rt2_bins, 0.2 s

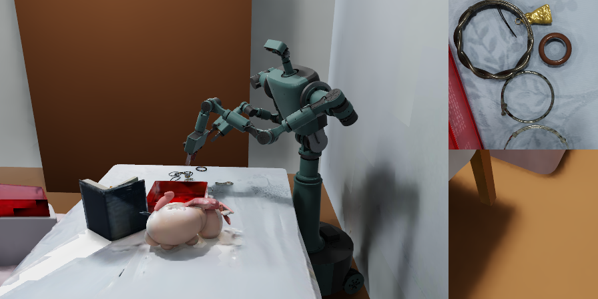R 321 -416 86, 78 0 -63, 1 -100 2, 86. L 569 47 147, 24 -19 -95, -64 -77 0, 54. Camera 1020 1740 837, -32 -88 -34, -94 34 0

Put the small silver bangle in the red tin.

0 128 128 128 128 128 128 0 120 127 96 142 147 151 93
